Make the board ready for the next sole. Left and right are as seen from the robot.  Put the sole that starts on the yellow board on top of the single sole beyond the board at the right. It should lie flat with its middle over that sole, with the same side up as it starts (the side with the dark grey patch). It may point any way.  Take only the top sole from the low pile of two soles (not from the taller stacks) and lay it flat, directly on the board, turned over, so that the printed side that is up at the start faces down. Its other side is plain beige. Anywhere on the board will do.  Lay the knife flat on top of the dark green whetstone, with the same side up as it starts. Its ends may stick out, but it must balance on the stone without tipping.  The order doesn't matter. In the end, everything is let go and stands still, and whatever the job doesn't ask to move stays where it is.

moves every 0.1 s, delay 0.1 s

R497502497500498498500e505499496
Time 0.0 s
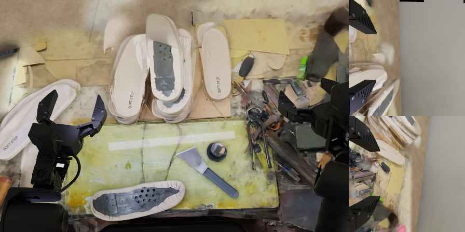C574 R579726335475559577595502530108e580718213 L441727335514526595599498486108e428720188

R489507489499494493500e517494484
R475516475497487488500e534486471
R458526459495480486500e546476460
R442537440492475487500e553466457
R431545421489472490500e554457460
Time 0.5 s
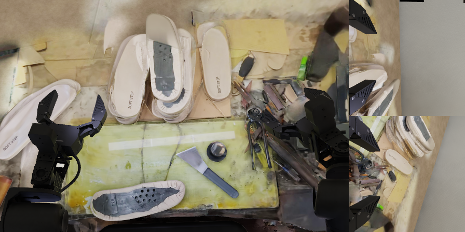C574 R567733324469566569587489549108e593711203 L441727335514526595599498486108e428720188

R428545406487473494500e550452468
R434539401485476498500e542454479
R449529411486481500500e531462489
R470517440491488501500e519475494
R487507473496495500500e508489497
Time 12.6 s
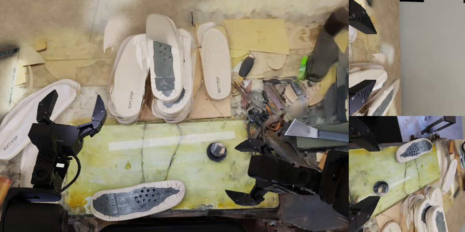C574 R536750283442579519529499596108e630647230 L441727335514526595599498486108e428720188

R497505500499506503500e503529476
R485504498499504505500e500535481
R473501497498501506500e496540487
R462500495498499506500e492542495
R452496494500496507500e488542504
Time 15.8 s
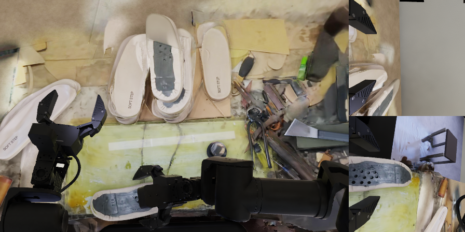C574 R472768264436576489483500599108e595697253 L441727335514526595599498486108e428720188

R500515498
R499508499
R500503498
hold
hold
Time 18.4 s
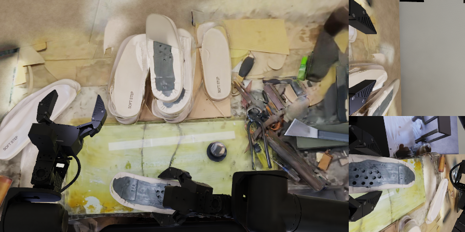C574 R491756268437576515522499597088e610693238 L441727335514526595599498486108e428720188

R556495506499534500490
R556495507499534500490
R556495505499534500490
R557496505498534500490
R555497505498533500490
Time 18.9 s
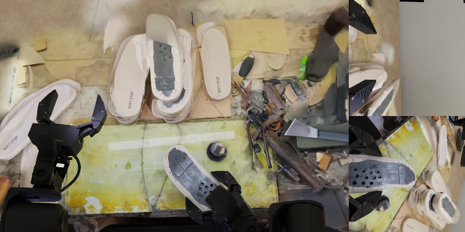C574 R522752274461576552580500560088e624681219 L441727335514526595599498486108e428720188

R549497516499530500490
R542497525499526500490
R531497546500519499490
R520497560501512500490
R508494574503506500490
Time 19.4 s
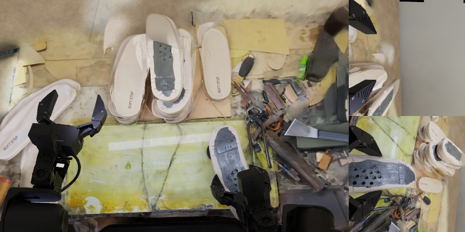C574 R540752286484578560597501525088e625677218 L441727335514526595599498486108e428720188

R501495576503501500490
R497493578503500501490
R499493577
R498493577502500500490
R498493576
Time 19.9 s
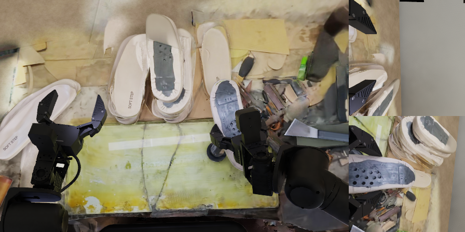C574 R540753320485578561597500524088e616689232 L441727335514526595599498486108e428720188

R497494575502499500490
R497495574
R498495571
R497494569501500501490
R496500558
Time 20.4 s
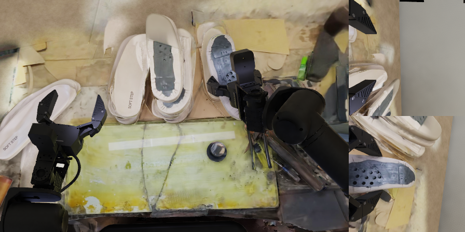C574 R539752355484577562597500526088e602692252 L441727335514526595599498486108e428720188

R497504548
R494520530
R493530520
R493533509
R495526505
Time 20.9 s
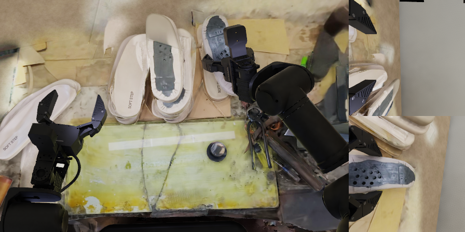C574 R537761373483576562597500526088e590692263 L441727335514526595599498486108e428720188

R497517503
R499514501
R500507501
R500502501
hold
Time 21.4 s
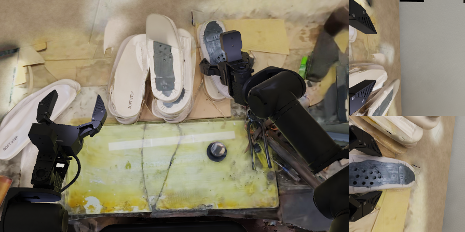C574 R536769374484577562597500525088e586694264 L441727335514526595599498486108e428720188

R499499501
R499499501
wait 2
R499499501500499500514
R499499501500499500514
R501499501500500500512
R501500500500500500506
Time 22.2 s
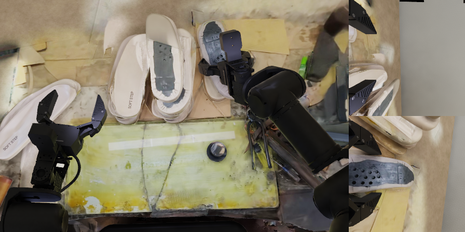C574 R536769374483576562597500526098e586694264 L441727335514526595599498486108e428720188

hold
hold
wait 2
R502490498 L492503499497503502500
R503480495 L485506498493506503500
R505461492 L469507498489509507500e449490515
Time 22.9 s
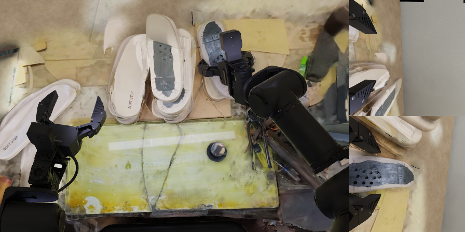C574 R536766373483577562596500526101e588693263 L440729335517530594599498483108e424719190

R506448489 L460509497486512509500e437484522
R502440486502499503500 L446511497482515512500
R498438483503498506500 L442515496479517512500
R485452471504497515507 L441512498481516512500
R472463463505496523507 L446513497481515511500
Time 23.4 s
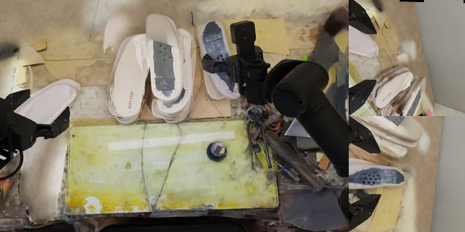C574 R535741365476573563596508528102e599689258 L419736332533561572590504456108e394707202

R462479452504494530506 L456513497484512509500
R458483450505493533500 L464511497487510507500
R458487446505494533500 L477510497491507504500
R457488446504494533500 L482506499494504504500
R456488446504493533500 L493504499497502502500
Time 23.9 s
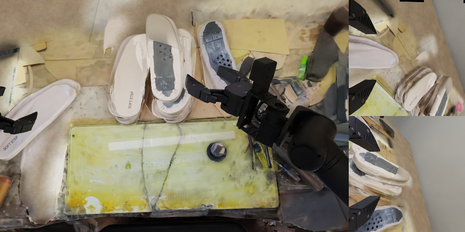C574 R511725340432535564570557543108e608697233 L401742330535580548579502438108e376688215

R456487447504494534500 L497500501
R457488448503494533500
R458490450503494532500
R465492460502495526500
R470495467501496521500
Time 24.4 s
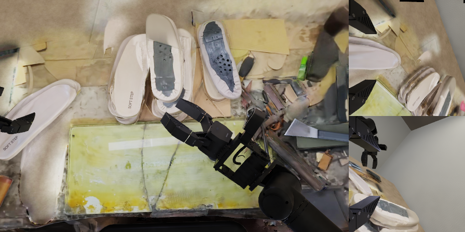C574 R490716316418485556524580556108e599708215 L400742330535581548578503438108e375687217

R480495479501498515500
R485499485500498510500
R493499494500499505500
R498501499
hold
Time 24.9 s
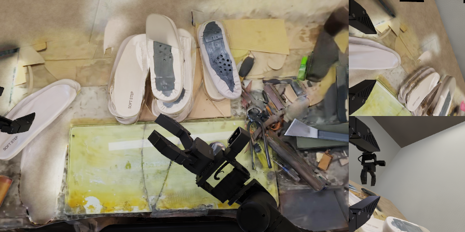C574 R484714309420471553509581558108e591713210 L400742330535581548578503438108e375687216

hold
L496508495498501500500
L492515490497501501500
L485528481496502502500
L481536476495503502500
L478538475494502503500
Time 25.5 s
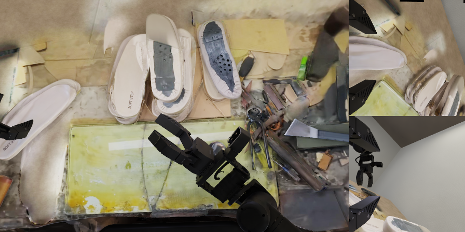C574 R484714309420471553509581557108e591713210 L396749325535583544577502436108e375686215

L481535477494502503500
L488528483496501501500
L493523489497501501500
L498521495
L500520498
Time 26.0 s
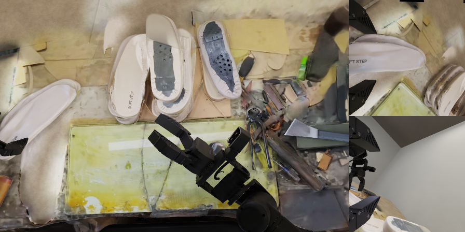C574 R484714309420471553509581557108e591713210 L389765317533587537575500433108e375687212

L501517499
L500515500
L500508500
L500503500
hold
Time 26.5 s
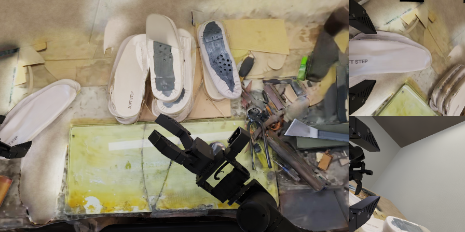C574 R484714309420471553509581557108e591713210 L389771317533587537575500433108e376689213

hold
L501500500500500500460
L501500500500500500460
L501500500500500500460
L501500500500500499475
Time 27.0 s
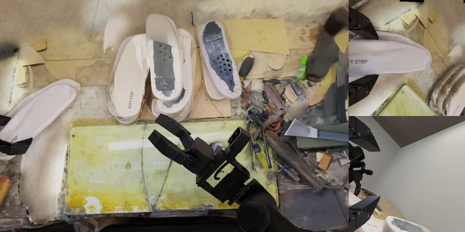C574 R484714309420471553509581557108e591713210 L389770317533587537575500433086e376689213

L501500500500500499481
L501500500500500500481
L501500500500500500481
L502490500
L504480500
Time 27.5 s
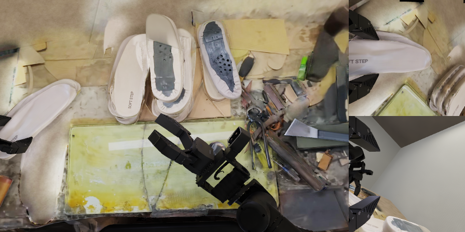C574 R484714309420471553509581557108e591713210 L389770317533587537575500434084e376688213

L507460501501500499490
L510447501
L522443499501500491490
L534446496500500483490
L545461492499499475490
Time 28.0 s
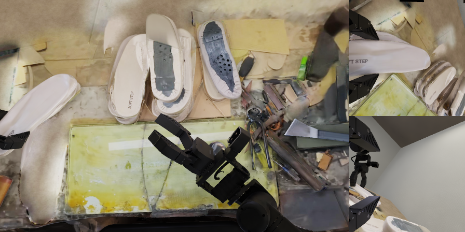C574 R484714309420471553509581557108e591713210 L398747316544582536575489434084e375686210

L553471491498499469490
L557479488497500465490
L555480490498499465490
L557481489497499465490
L558481488497500465490
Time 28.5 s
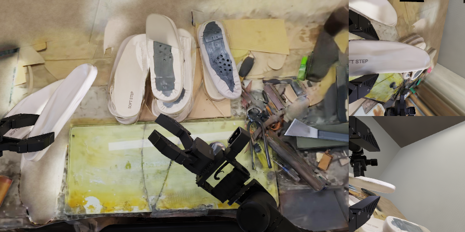C574 R484714310420471553509581557108e591713210 L424736310580549534558449437084e382696207

L557481488497500465490
L557482488497499465490
L555482488497499466490
L553482488497500467490
L544485490497500472490
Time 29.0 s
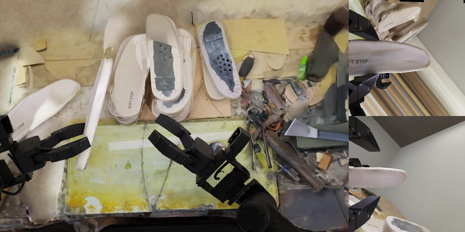C574 R484714310420471553509581557108e591713210 L453726304594495534517421441084e401713203

L537488492498500477490
L524491495499500484490
L516494496499500489490
L506496498500500495490
L502498499
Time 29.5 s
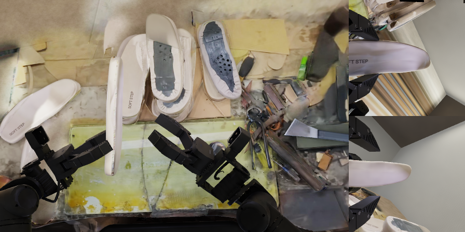C574 R484714310420471553509581557108e591713210 L468722301588468534492418443084e415719200

hold
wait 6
R491499502
R483498504
R473496506
R468496507
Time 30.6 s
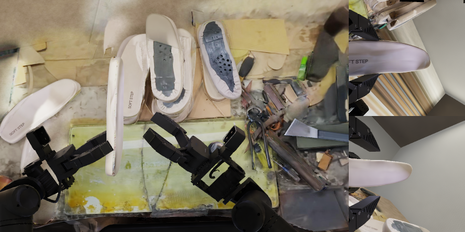C574 R480714311421471554509582557108e588715211 L468721301588467534491418443084e415719200

R471496505
R477498503
R480500502
R480501501
R483501501
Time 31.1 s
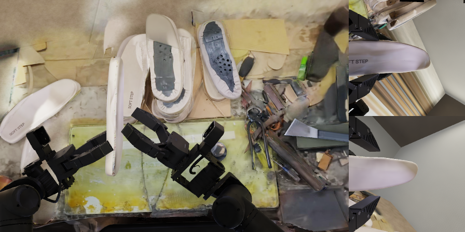C574 R468713313421471554509581557108e579718215 L468721301588467534491418443084e415719200

R485501501
R492500501499500499460
R496499500499500500460
R499498499500499500462
R499500499500499500477
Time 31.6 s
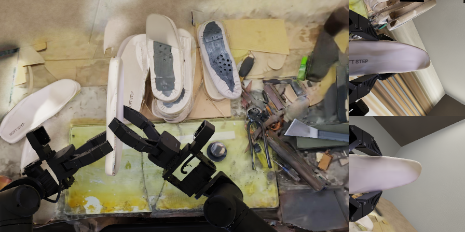C574 R463713314421472554509582557087e575719216 L468721301588467534492418443084e415719200

R499500499500500500481
R499500499500500500481
R499500499500500500481
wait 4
L501500500500500500525
L501500500500500500525
L500500500500500500522
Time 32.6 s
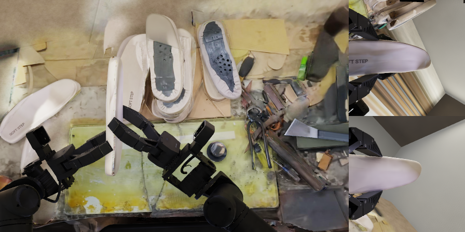C574 R463713314421472554509582557085e575719216 L468721301588467534491418443091e415719200

L499501501500499500511
hold
L499502501
L499502501
L499502501
L489503500
L480504499
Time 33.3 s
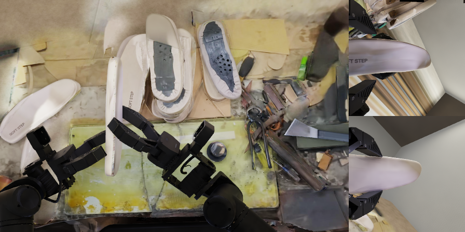C574 R463713313421472554509582557085e576719216 L468721301588466534491419443108e414719200

R502504498502498495490 L463507499
R503509495503496490490 L451507498
R507515491506493482490 L442505499
R508519487508490477490 L440501499
R511522486510488472490 L448500500
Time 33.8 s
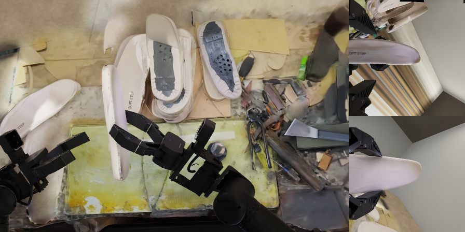C574 R465720309411489544522575563085e585715221 L444722298588466533490419442108e405715202

R512524484511487470490 L457500500
R512523484511486469490 L471501500
R512524484511486469490 L480501501
R512522485512486469490 L490501501e490493502
R512523484512486469490 L495501502e491493501
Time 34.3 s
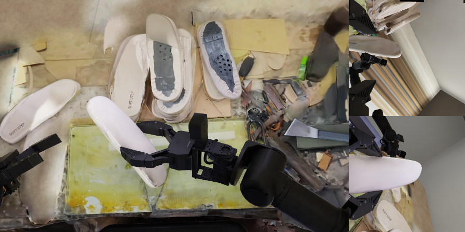C574 R470734301408531525538548579085e599705234 L431721298588466534491419443108e398711205

R511521485511486470490 L499504500
R510522485511486470490 L499503500
R508519487511487473490 L499502501
R505515487510488476490 L499501501
R504521490507491480490 L499501501
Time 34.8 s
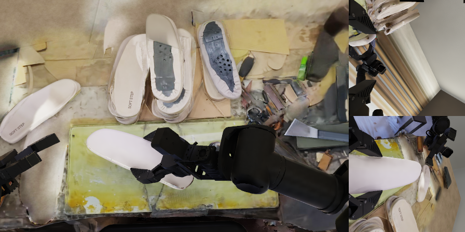C574 R477748293432572515534512593085e596698251 L431722298588466534491419443108e395710205

R501526491505492485490 L499501501
R502538496503496491490 L499501501e494495500
R501544498501498497490 L499501501e493495500
R501539496 L499503499
R503532496 L499503500
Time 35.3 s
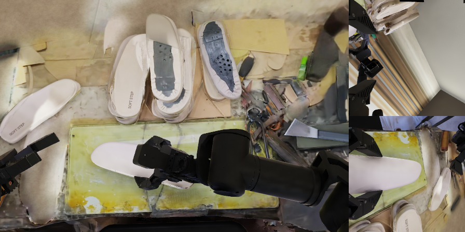C574 R477764291445582515526499596085e589699256 L431722298588466534491419442108e394708205

R501521498 L499502501
R501517498
R500509499
R500503499
R501501499
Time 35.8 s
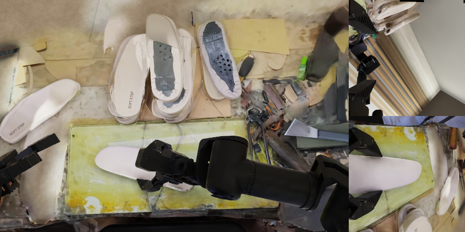C574 R478773290445582515526500597085e589700255 L430722298588467534491418443108e394708205

hold
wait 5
R500501499500500499519
R500501499500500499519
R500501499500500500516
R499500501500500501508
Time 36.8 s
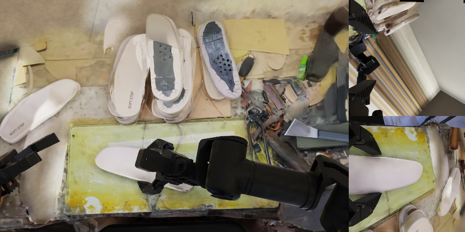C574 R478773290446583515526500597098e589700255 L430722298588467534492418443108e394708205

hold
hold
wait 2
R500491501
R500482501
R503466502
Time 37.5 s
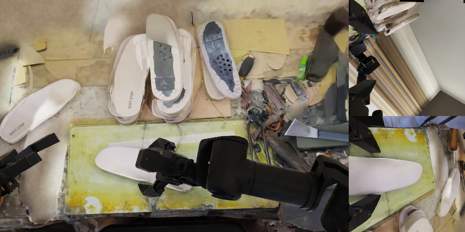C574 R478772289445583514526501597103e590700255 L430722298588467534492418443108e394708205

R506456502
R515452501
R522452499
R523461499
R519467499
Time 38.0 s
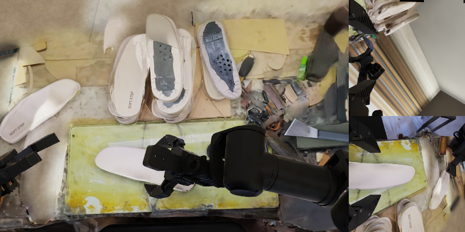C574 R486750287445583514526501597103e595695256 L430722298588467534492418443108e394708205

R514478500
R510485501e510486505
R505492501e506489506
R502496503
hold
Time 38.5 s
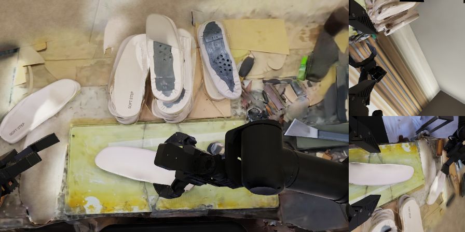C574 R490743286445582514526501597103e600690256 L430722298588467534492418443108e394708205

hold
hold
hold
hold
hold
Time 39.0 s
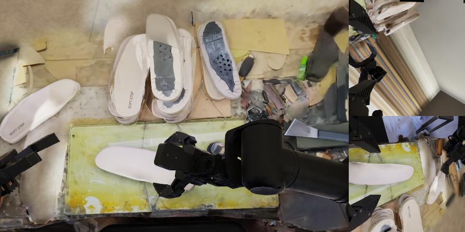C574 R490743287445582515526500597103e600690256 L430722298588467534492418443108e394708205

hold
hold
hold
hold
hold
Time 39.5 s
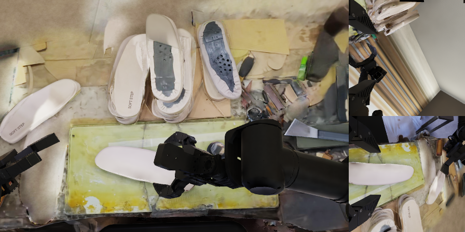C574 R490743286445582515526500597103e600690256 L430722298588467534492418443108e394708205

hold
hold
hold
hold
hold
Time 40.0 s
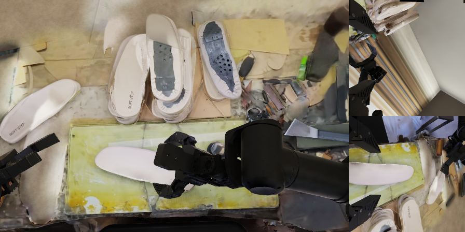C574 R490743286445582515526500597103e600690256 L430722298588467534492418443108e394708205

done
